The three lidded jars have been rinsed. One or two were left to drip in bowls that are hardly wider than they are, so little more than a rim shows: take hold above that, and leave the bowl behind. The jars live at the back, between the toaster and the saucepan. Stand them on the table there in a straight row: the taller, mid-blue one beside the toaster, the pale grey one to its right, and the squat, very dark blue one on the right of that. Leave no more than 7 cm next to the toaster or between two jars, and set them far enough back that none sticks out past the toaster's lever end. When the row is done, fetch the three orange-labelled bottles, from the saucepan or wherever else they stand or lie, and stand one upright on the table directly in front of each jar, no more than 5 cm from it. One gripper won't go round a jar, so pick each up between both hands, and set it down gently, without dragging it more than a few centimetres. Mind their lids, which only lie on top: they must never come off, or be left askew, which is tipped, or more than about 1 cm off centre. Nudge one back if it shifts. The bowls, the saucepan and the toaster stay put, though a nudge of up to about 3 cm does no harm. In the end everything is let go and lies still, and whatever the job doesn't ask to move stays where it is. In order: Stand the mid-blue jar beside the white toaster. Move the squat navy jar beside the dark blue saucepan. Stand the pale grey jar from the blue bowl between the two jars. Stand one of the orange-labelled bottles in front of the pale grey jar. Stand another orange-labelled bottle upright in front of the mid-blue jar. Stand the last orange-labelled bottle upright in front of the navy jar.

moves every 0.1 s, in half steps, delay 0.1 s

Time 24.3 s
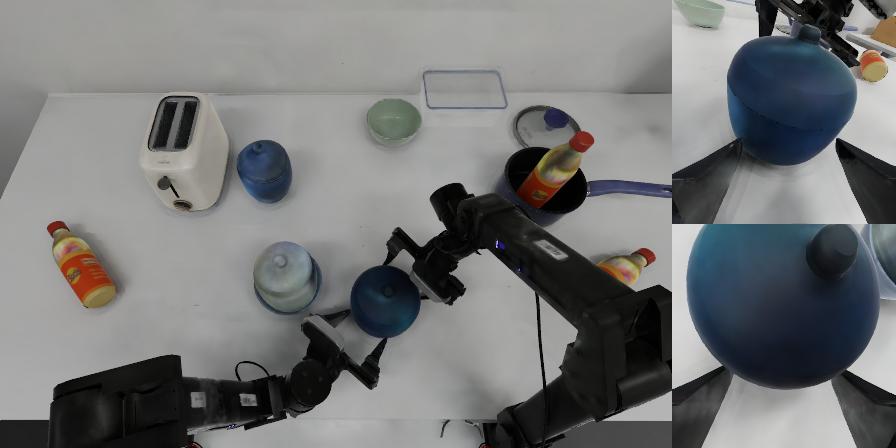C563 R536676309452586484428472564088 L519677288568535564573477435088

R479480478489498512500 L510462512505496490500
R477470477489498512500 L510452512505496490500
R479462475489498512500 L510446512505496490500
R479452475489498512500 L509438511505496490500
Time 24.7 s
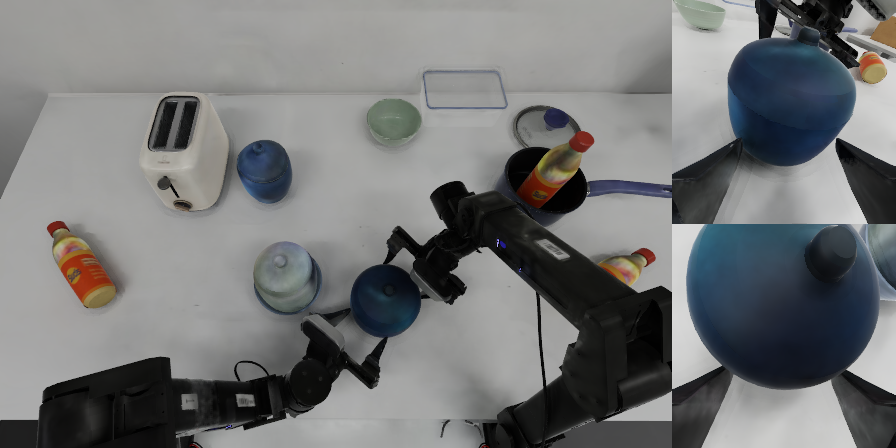C563 R536674309452586483428473564088 L519674288568535564573477435088

R479446475489498512500 L509432511503496491500
R479460475489498512500 L508448512503496491500
R478478474489498512500 L507466510503496491500
R478486474489498512500 L508474509503496491500
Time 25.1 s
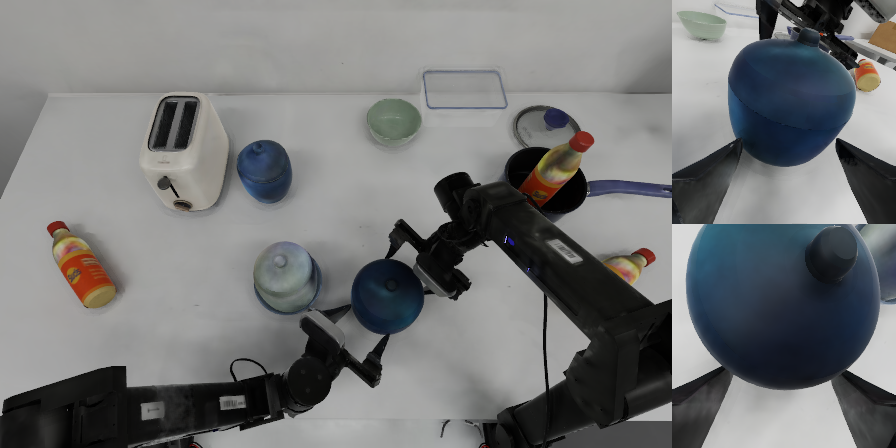C563 R536668309452586484428472564088 L520668288568535564573477436088

R478486474489498512500 L508474509503496491500
R477486477489498512500 L509474511503496491500
R477486477489498512500 L508474512503496491500
R477486477489498512500 L507474510503496491500
R477488477489498512500 L508476509503496491500
R491482479489500512500 L519470514503498491500
R505476482489502512500 L531464518503500491500
R524466494489506512500 L550452529503504491500
R537458502489506512500 L561444539506506491500
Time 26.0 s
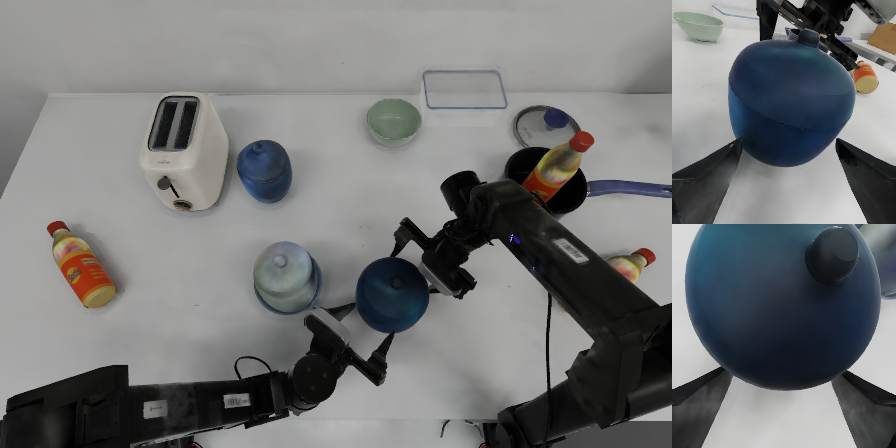C563 R540667310452587485430473566088 L523667289569534564572476435088

R521466496490504514500 L546454530505506492500
R516466499490506514500 L542456535505508492500
R522462512490508514500 L545454547506512494500
R528456517490510514500 L552446554507514493500
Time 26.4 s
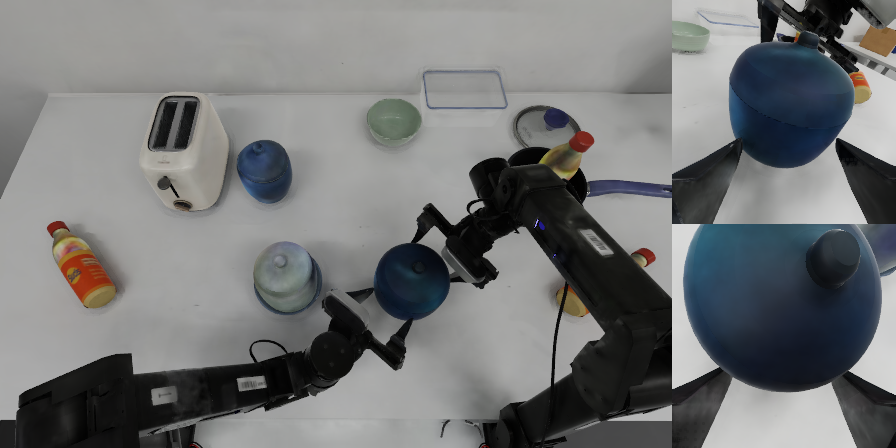C563 R549662315452587488434472569088 L531662295572533561569476431088

R521460522490512514500 L547448558506516494500
R518462527490514514500 L543450562506518494500
R514464529490514514500 L539452563507518496500
R509466532490514514500 L537456564508522495500
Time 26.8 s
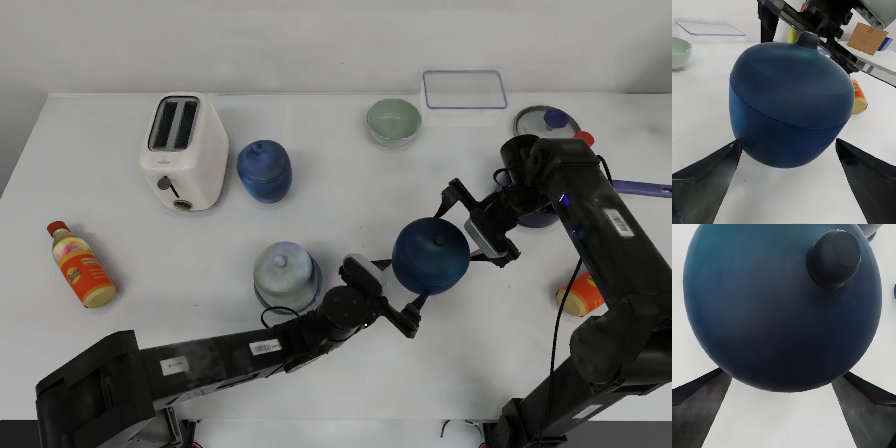C563 R558657324451587493440472575088 L538656306577533554562476425088

R504468536491516515500 L533458569508524495500
R499472534491516515500 L530462564508524495500
R492476536489516517500 L529466562508524495500
R489478541490518518500 L526470569509526496500
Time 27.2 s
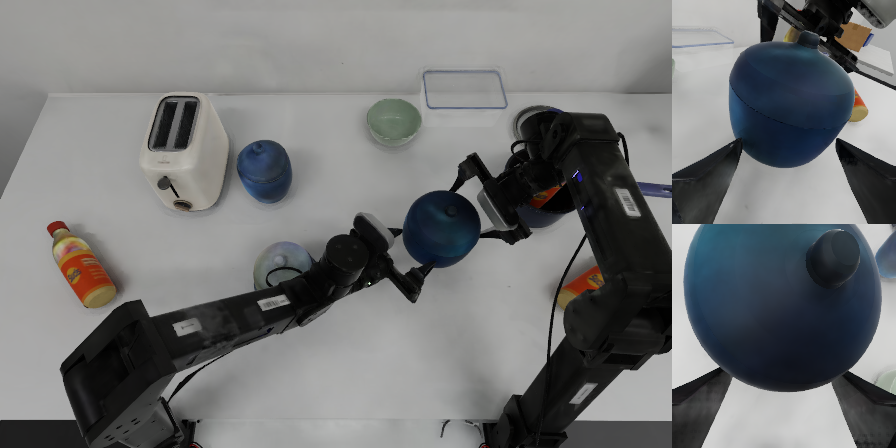C563 R564653335451587500449472581088 L543653319583532545553477418088

R485480536490516518500 L523472561509526496500
R479484538490516518500 L521476561509526496500
R475490543492518517500 L521482565509528496500
R472492537493516519500 L518486557509528496500
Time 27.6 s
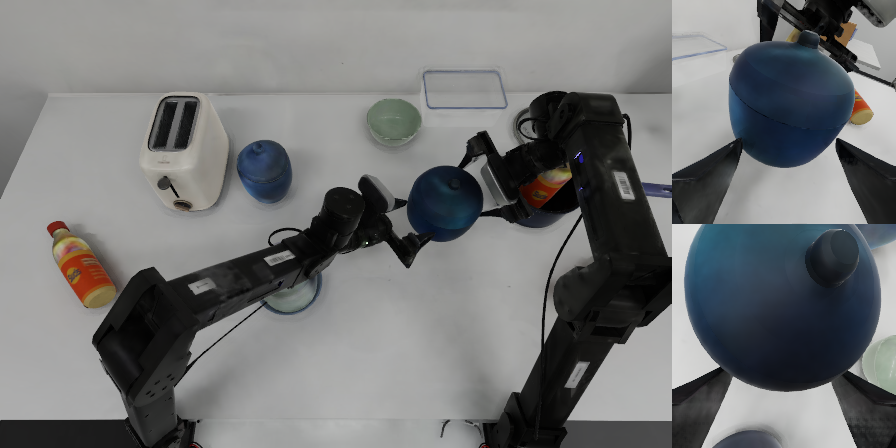C563 R568652346451587506459471587088 L545652333588533534542477412088

R466498539493516519500 L518492553509528496500
R461502542493516519500 L517498556508530497500
R457504540494514520500 L516500549508528497500
R451510539494514520500 L517508544507528496500
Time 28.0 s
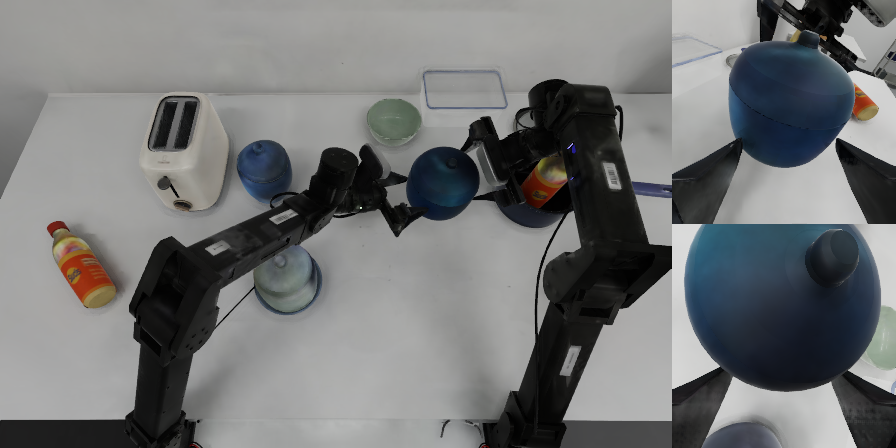C563 R570654356452587513471471591088 L545654347592533521530477407088

R447514544496514519500 L516514547508530495500
R446510531496508519500 L516510528507526496500
R443512526496504519500 L516514518506524498500
R444514527497504521500 L519516518508524497500
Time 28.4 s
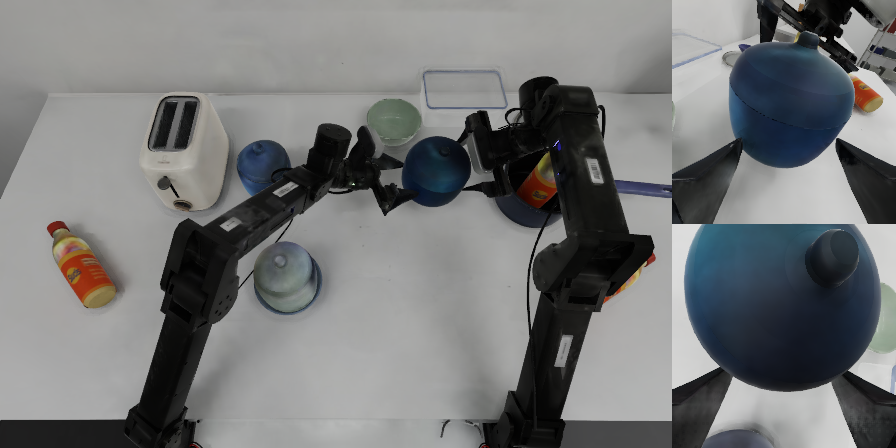C563 R570659365453587518482471594088 L544659358594533511519477405088

R438520526499504520500 L519522514507524496500
R437522520499502520500 L518526505506522494500
R438516514499498520500 L521520496506518494500
R438514512499496520500 L523516492507516496500
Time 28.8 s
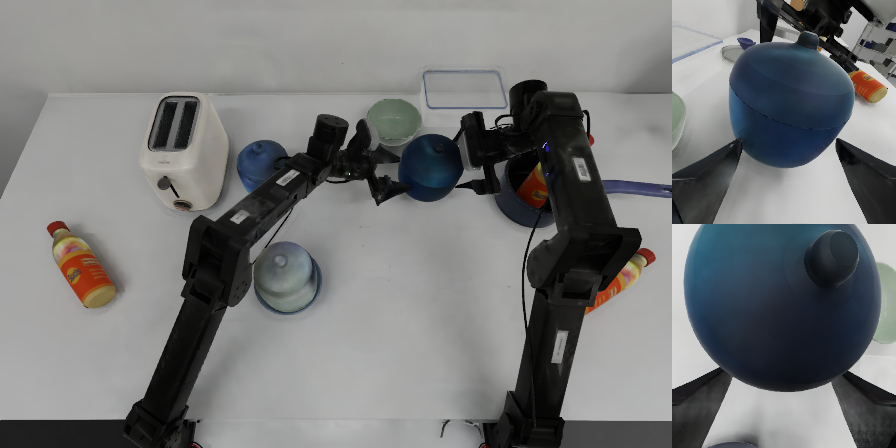C563 R569665370455587521489471595088 L543665365594532505513478403088

R439510506499494520500 L523512485505516497500
R439508502500494522500 L525510479506514494500
R440506499500492522500 L527508475506514494500
R441502498501490521500 L529506474506514494500
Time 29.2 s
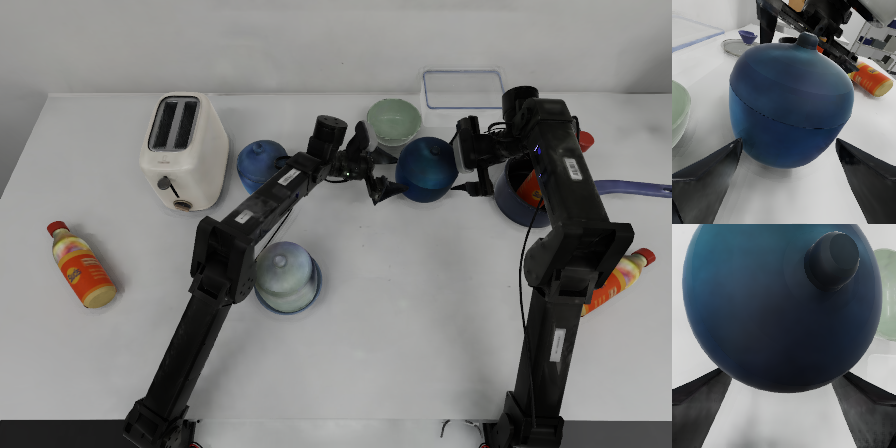C563 R569670371455587521491472596088 L543670367594533504512478403088

R441498498501490521500 L529504474506514494500
R441498498501490521500 L529504474506512491500
R441492498501490521500 L529496474506512491500
R443490497501490521500 L526498474505512492500
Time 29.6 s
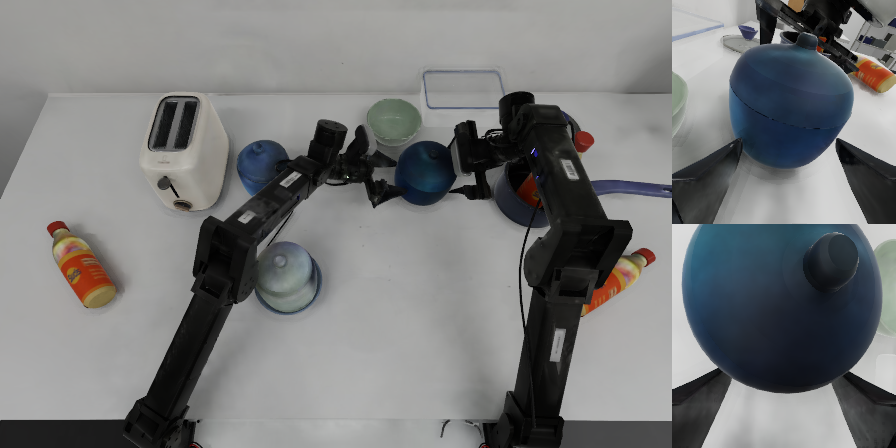C563 R569674372456587521491473596088 L543673368594533503511478403088

R445490496500490519500 L523500473502512496500
R449492495500490519500 L523504473501510497500
R451494494499492517500 L521508474501510497500
R449492495499492517500 L522506476501510497500
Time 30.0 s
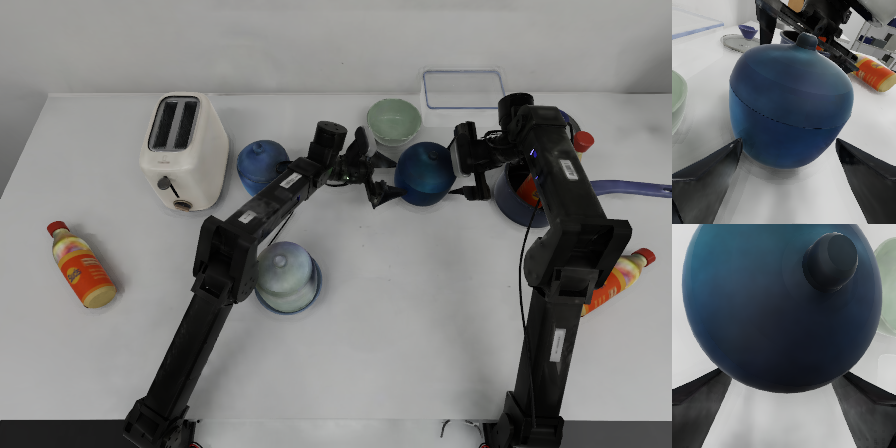C563 R569674371456587520491473596088 L543674367594533503511478403088

R450488497500492519500 L522502476502510496500
R450486497502490518500 L522500476502510496500
R450486497500490519500 L522500476502510496500
R450486497500492519500 L522500476502510496500
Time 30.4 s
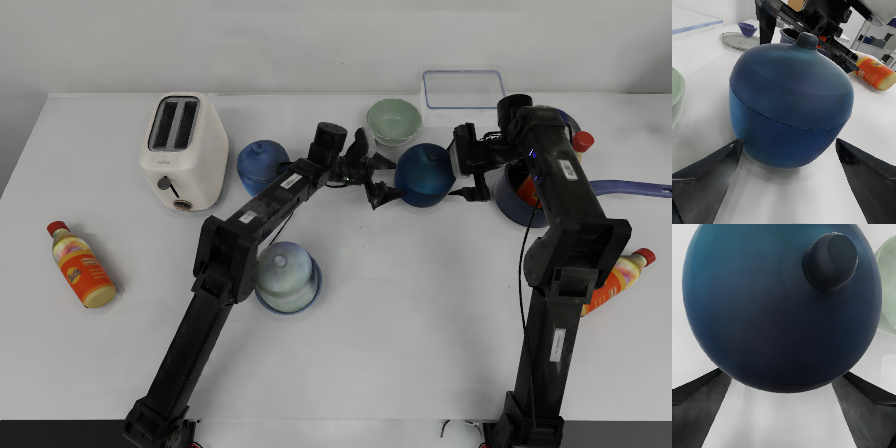C563 R569675371456587520491474596088 L543674367594534503511478403088

R450486497500492519500 L521500477502510496500
R450488497502492518500 L521498477502510496500
R450486497502492518500 L523498477502510496500
R450486497502492518500 L523498477502510496500
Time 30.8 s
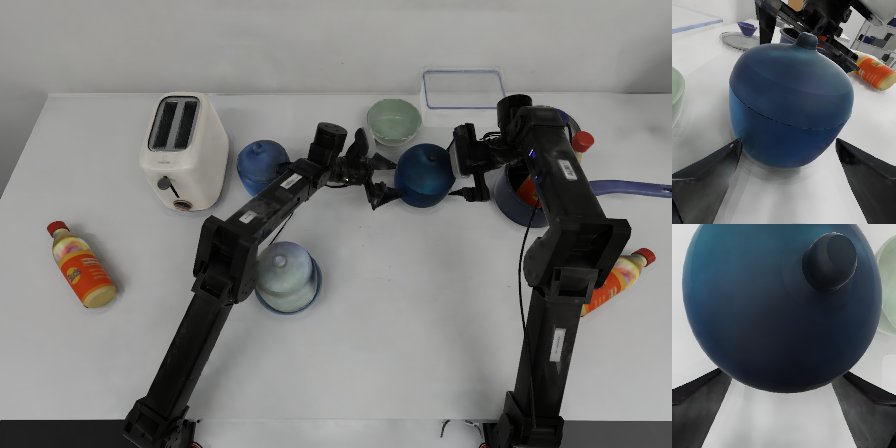C563 R569675371456587520491474596088 L543675367594534503511478403088

R450486497502490518500 L521498477502510496500
R450486497500490519500 L522498476501510497500
R450484497500490519500 L522498476501510497500
R450486497500492519500 L522498476502510496500
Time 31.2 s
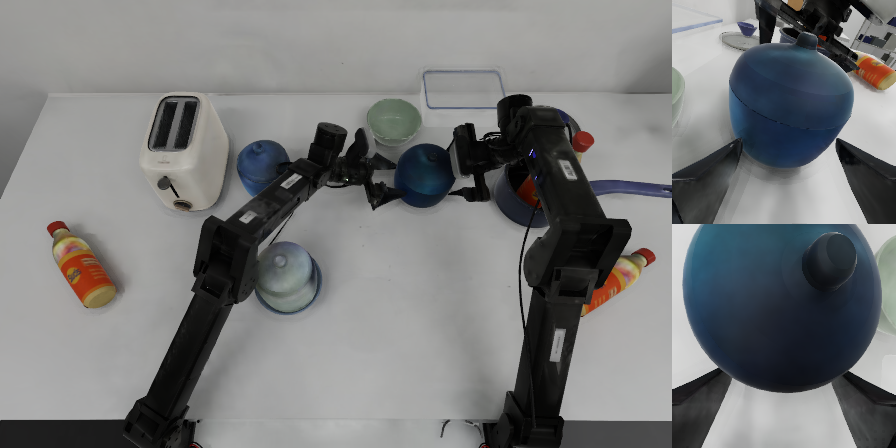C563 R569675371456588520491474596088 L543675367594534503511478403088

R451486498502492518500 L523496477501510494500
R450486500502492518500 L522496479501510494500
R467490500502494513500 L515498486501506497500
R484494501502498506500 L507500493502502499500
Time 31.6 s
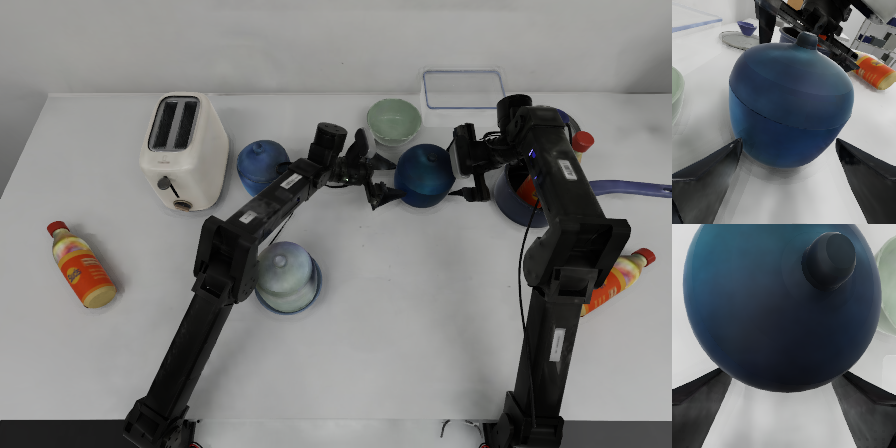C563 R569675371456588520491474596088 L543675367594534503511478403088

R496498501501500504500 L501500497
R511500502500502500500 L493502500500500500500
R514496503 L488496500
R515492505 L486492497
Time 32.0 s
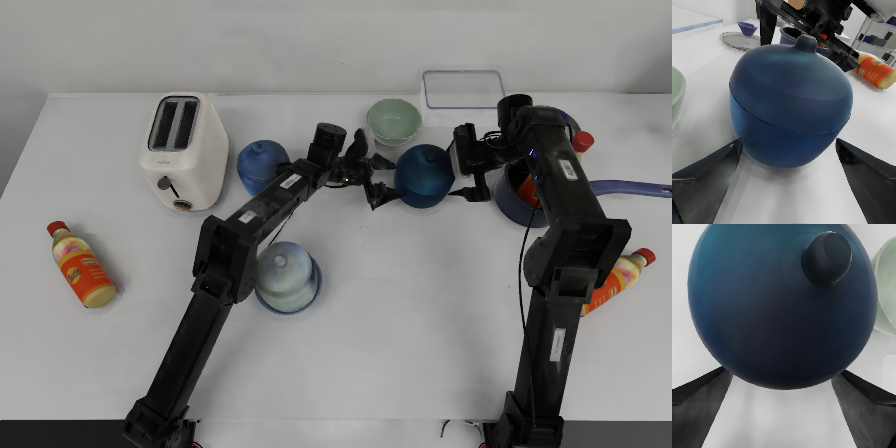C563 R569674371456587519491474596088 L542674368594534504511479403088

R517482501503502501500 L481492486498502504500
R519474497503504501500 L479494475500504507500
R518456491502508503500 L465486465502506513500
R513440484503510505500 L451480458505506518500
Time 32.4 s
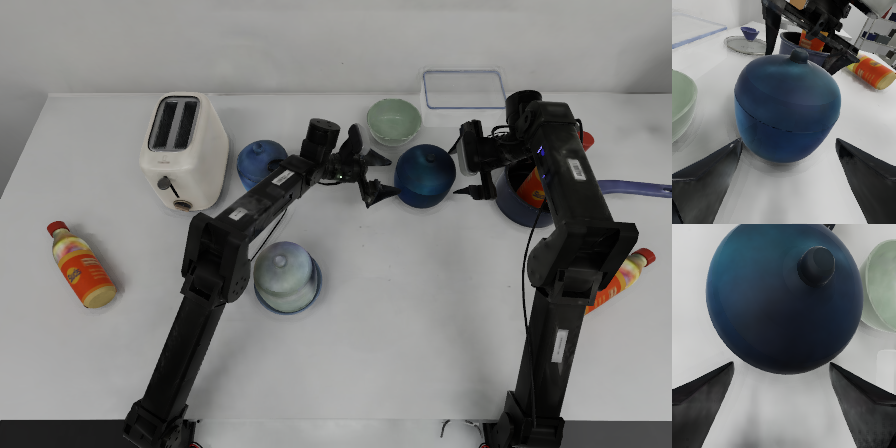C563 R571670369455587520492474596088 L538670366593536505512481403088

R510456489503508505500 L461488466503506515500
R500466486501508504500 L459488467503506512500
R493470478499508506500 L449492459501506516500
R485460474499510506500 L440482456502506518500
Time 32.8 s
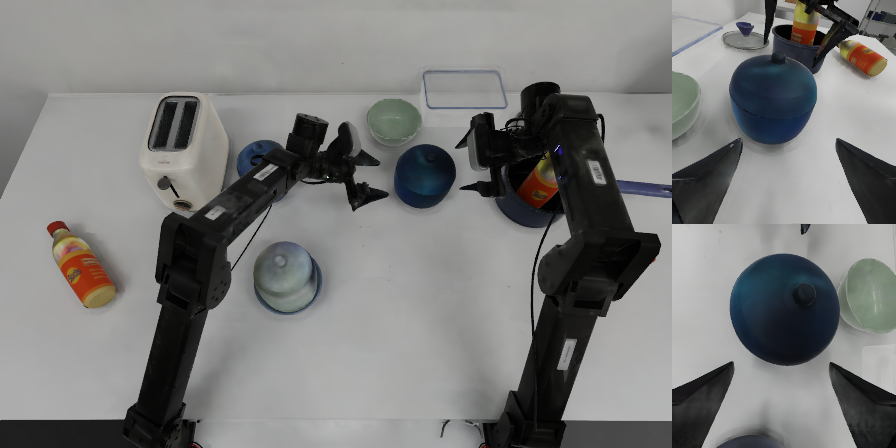C563 R571661365453585522497474596088 L530665361590544505512487402088

R474460471500508507500 L438474457505508516500
R469470470499508506500 L440478456504508517500
R466476470499508506500 L440482456502508518500
R480486487501506504500 L462494468500506512500
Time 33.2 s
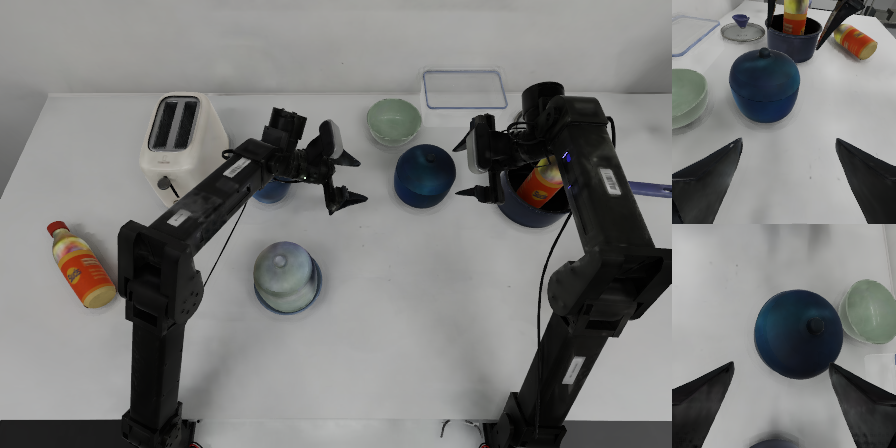C563 R565653358450584522502476597088 L518657355585552506511494401088

R477488486501506504500 L459494467499506510500
R467492476498506504500 L450490461499506513500
R453486469499506506500 L439480454500508514500
R471488485502506503500 L459488467499506510500
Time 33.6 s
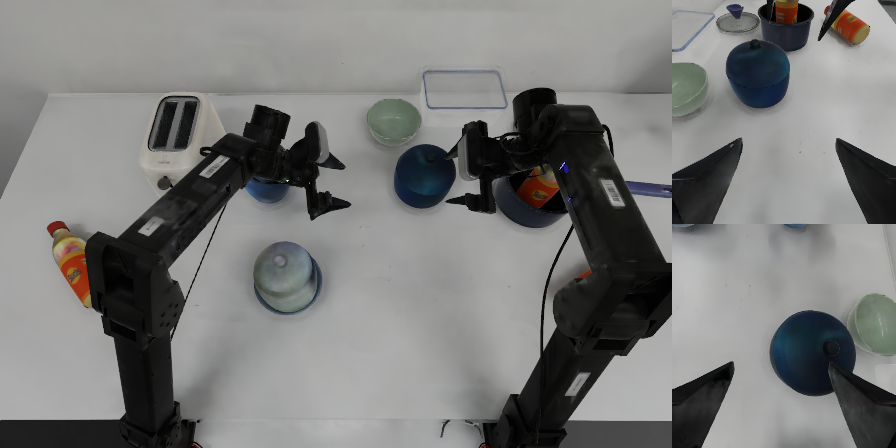C563 R559651351447583521504478598088 L509653350581558507509499400088

R471494485502508503500 L461494466499506510500
R461498473499508503500 L453492457499508513500
R445494464499506506500 L439480454502508513500
R445496467499508506500 L438480452502508513500
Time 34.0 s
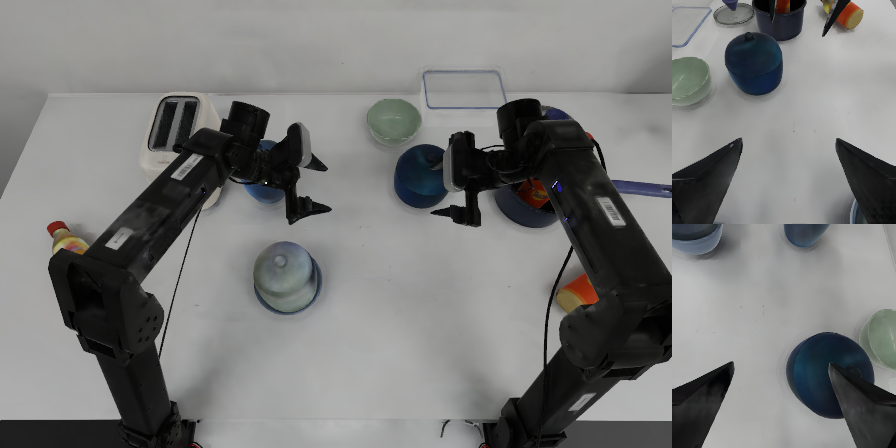C563 R550649344445581520507481598088 L500648345577564508507504400088

R448500467499508506500 L441486450500506514500
R446500468499508506500 L445488450500508514500
R470498486501508502500 L466494463498506508500
R471500488501508502500 L466500463498506508500
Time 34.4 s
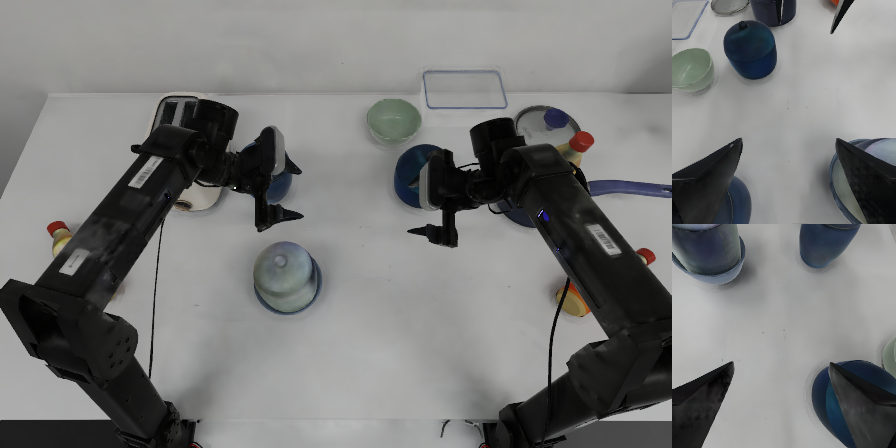C563 R539649335442579517509485598088 L488643340571570510505510401088

R461504477501510502500 L462500456498506511500
R446504468501508504500 L453492450502506513500
R466500489504508502500 L468496461498506508500
R469500489504510502500 L471502459498506508500
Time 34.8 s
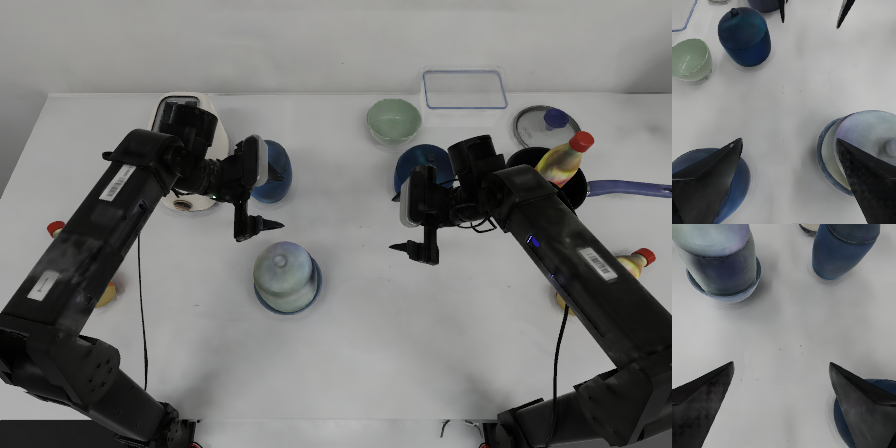C563 R530650327440578516511488599088 L480641334566575512503514401088

R460502479502510503500 L464506452499506510500
R443500468501508504500 L458500446502506511500
R466498489502508503500 L475500462499506506500
R467498490503510505500 L477510458498504508500
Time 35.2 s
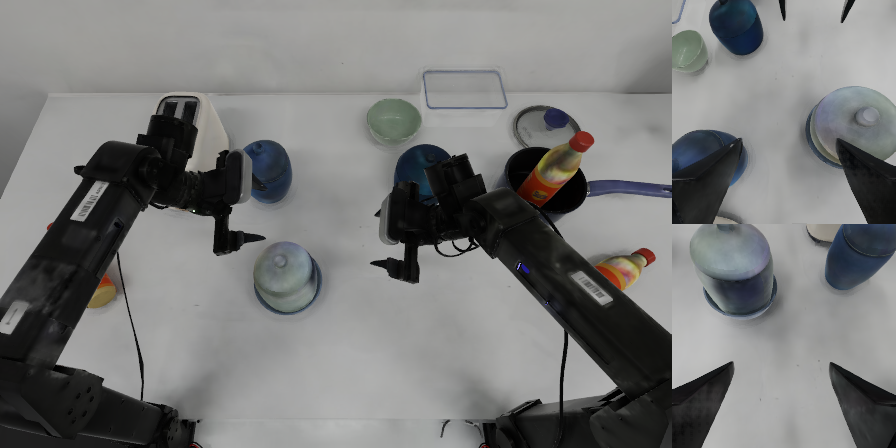C563 R521650320438577515513491599088 L473640328560578515500519402088

R459500481503510505500 L472516447499504510500
R443498468502510506500 L465512439503506512500
R463496488503510505500 L480508458500506507500
R470496494503510505500 L485516459499504506500
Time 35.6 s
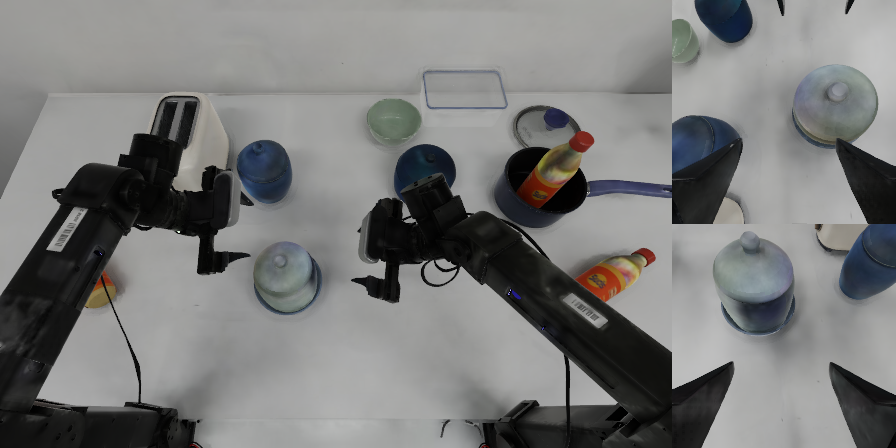C563 R513651312437576515515494599088 L467641321555582518497523403088

R467496493503510505500 L485522455499504506500
R463494488503508505500 L485520455502504506500
R471492495505510504500 L489516462502504506500
R477494501505510504500 L493514467
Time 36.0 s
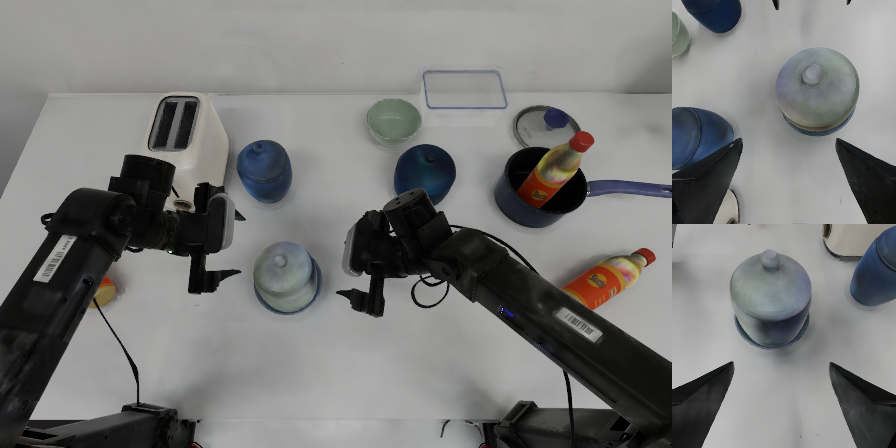C563 R507652307435575514517496598088 L464644315550584520495526404088

R486494507507508503500 L498510475
R488492510507508503500 L501512476497504499500
R488492510507508503500 L501512476498504501500
R487492509505506504500 L501512476
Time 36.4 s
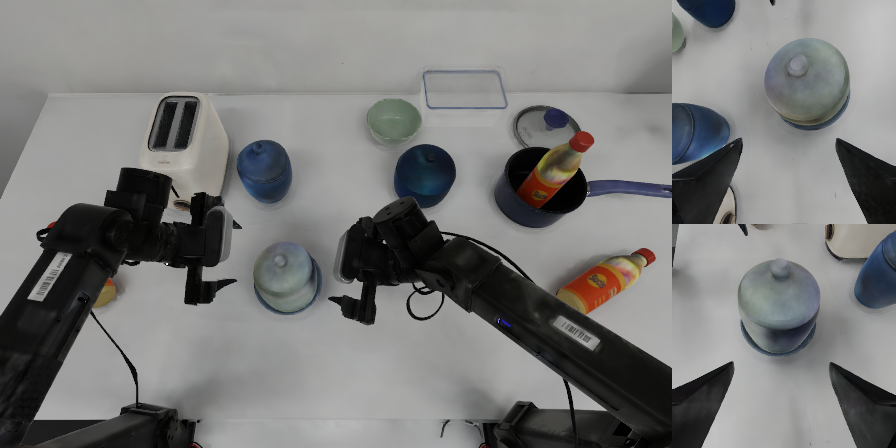C563 R504651304435575515519497598088 L462646312548585522494528404088

R488494508505506504500 L501512476496502501500
R487494509508506505500 L501514476496502501500
R487492509508506505500 L501512476
R490490514507506503500 L504508481
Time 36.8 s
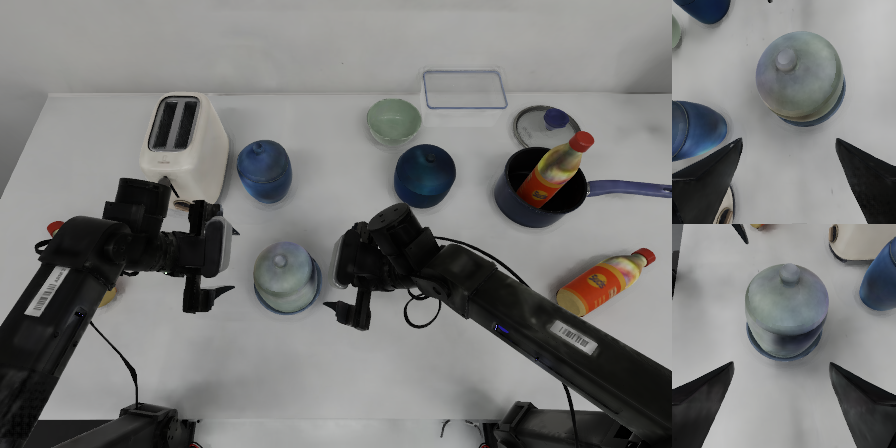C563 R502652302434574515520498598088 L461647310546586523493530405088

R497492517507506503500 L505506485
R498492518507506503500 L506504487494504499500
R498494518507506503500 L506504487494504499500
R498492518508506502500 L506504487494504499500
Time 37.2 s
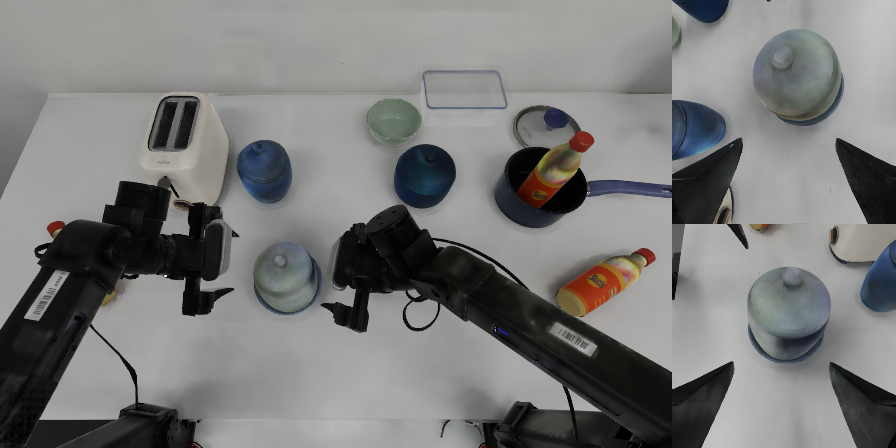C563 R501652302434574515520498598088 L461648309546586523493530405088

R498492518508506502500 L506504487493502497500
R499494513506504501500 L507504488495502496500
R500496507 L506502491
R501498504 L504500495
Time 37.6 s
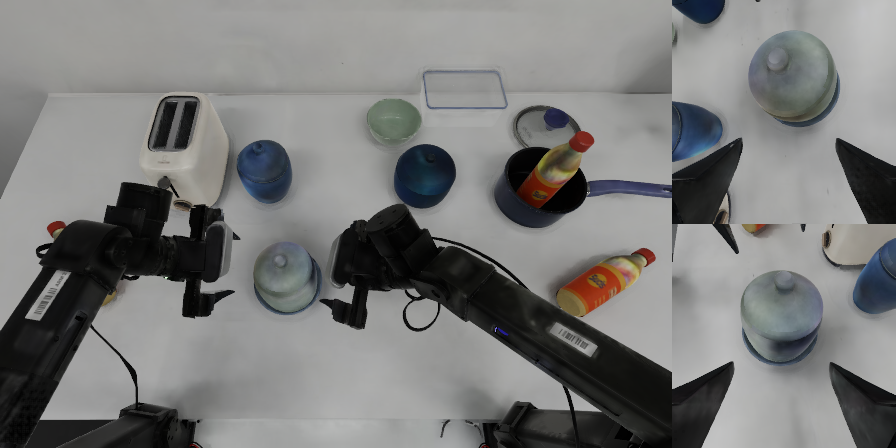C563 R501651304434573518522496597088 L461648308547586522492528404088

hold
hold
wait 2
R494510502 L504514499
R489522502 L508528502
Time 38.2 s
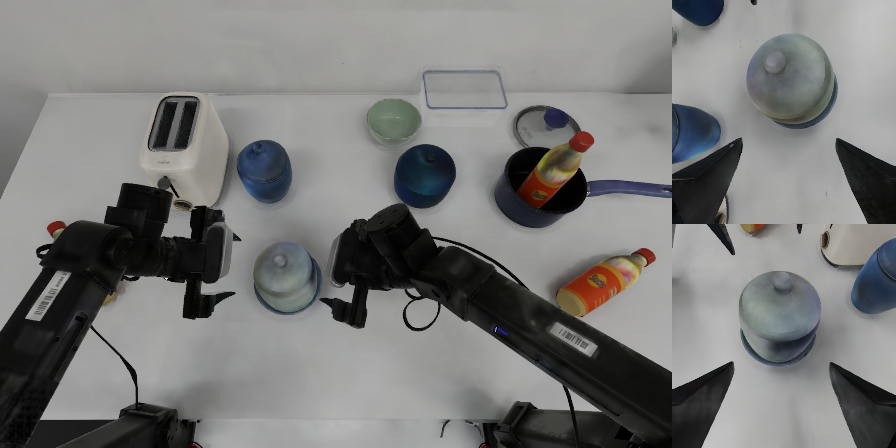C563 R501651304434573519523495597088 L462649307547586521492528404088

R483538504 L514544507
R479546504 L518554512
R474546505 L518556512
R474542505 L516552513
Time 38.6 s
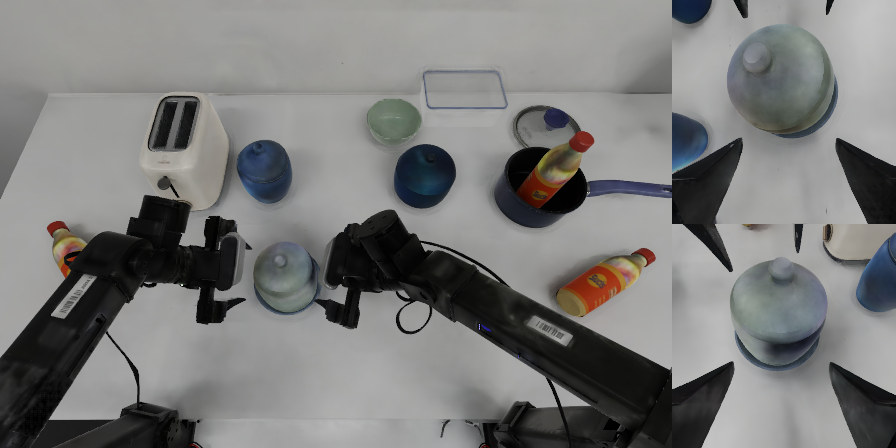C563 R498658305434573519523495597088 L465658307548586519491526404088

R472532504 L516538513
R470524505 L515528512
R472508501501498502500 L519512507503500501500
R474496500502496506500 L522500500501502497500
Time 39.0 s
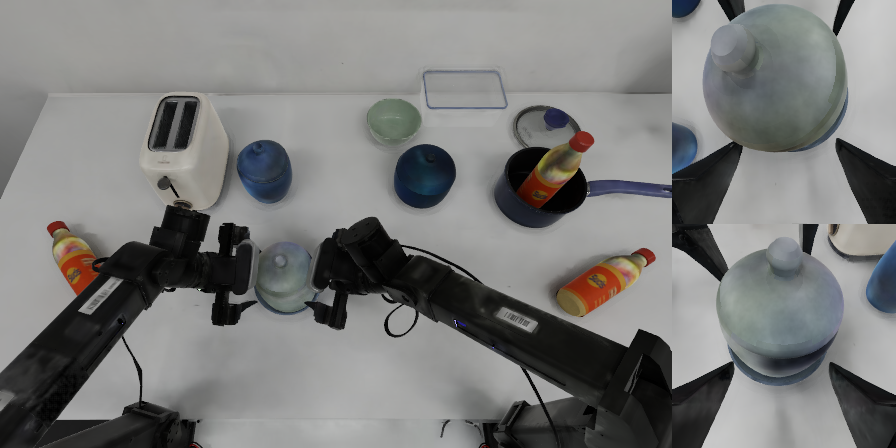C563 R493663306434573519522495597088 L468664308548586520491528404088

R476486499503496508500 L524494494499504491500
R475482498504494509500 L528492489497508488500
R473480496504494509500 L530490487498510487500
R472478497505492511500 L532488486498510487500
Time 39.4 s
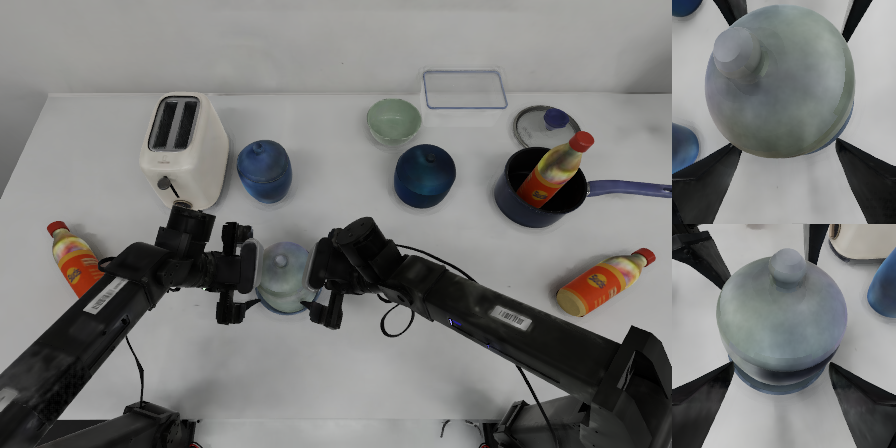C563 R492663306434572519522495597088 L469665309547586521492528404088

R468464499507492514500 L534480490500512486500
R463450502510492520500 L538470492502512482500
R465442501509492518500 L537460490502512482500
R467434500509492518500 L537452490502514482500
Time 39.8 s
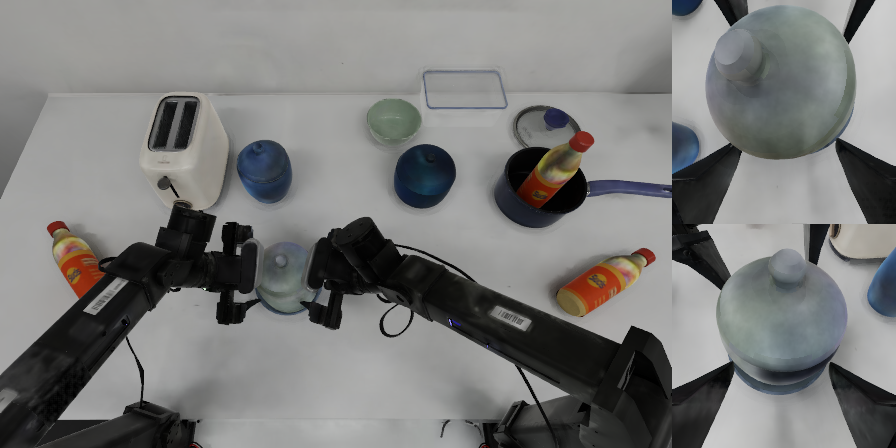C563 R492663306434573519522495597088 L469664309547586522493528404088

R469434501509492518500 L536452489501514483500
R469438501508492516500 L534458487499514484500
R471434500507492517500 L534454487499514484500
R471428500507492517500 L534446487499514484500
